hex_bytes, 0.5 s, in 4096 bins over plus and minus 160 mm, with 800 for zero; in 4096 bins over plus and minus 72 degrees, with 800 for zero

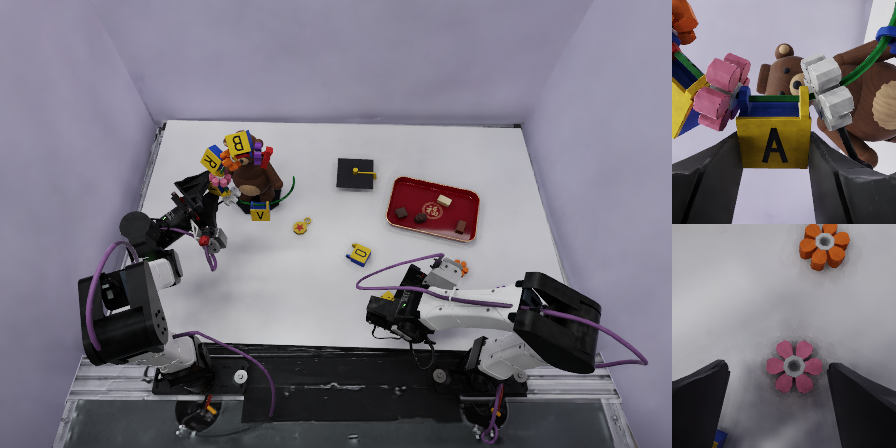R 218 906 355, 43 52 74, 85 4 -52, 69. L -271 728 540, 74 -7 67, 19 97 -11, 43. Camera 949, 0 86 52, 100 0 0

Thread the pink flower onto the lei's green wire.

8017FC7FA805800804320800800800800800800FFF
